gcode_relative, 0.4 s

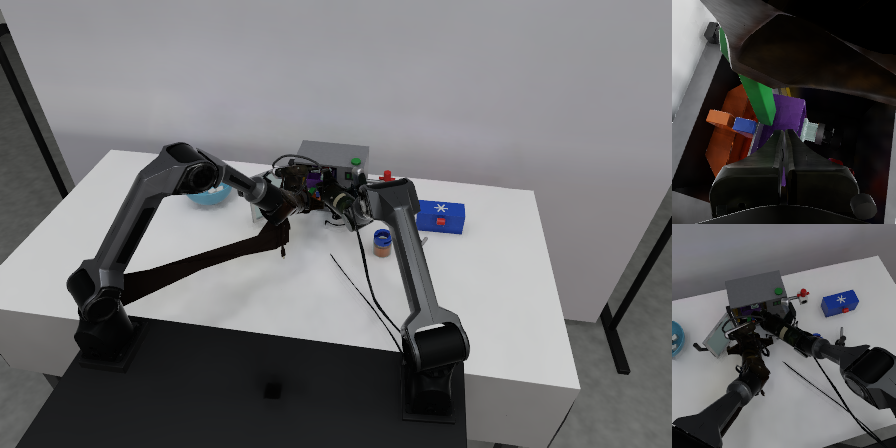R 567 4 93, 78 58 -25, 13 25 96, 0. L 500 44 89, 82 0 -57, 0 100 0, 20. Camera -498 -229 888, 75 13 -65, 18 -98 0

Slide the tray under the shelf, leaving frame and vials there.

T1 G91 G1 X0.1 Y0.0 Z-2.2 A-6.0 B0.1 C-0.6 S0.0
T2 G91 G1 X-15.8 Y2.2 Z0.2 A0.0 B0.0 C0.0 S0.0
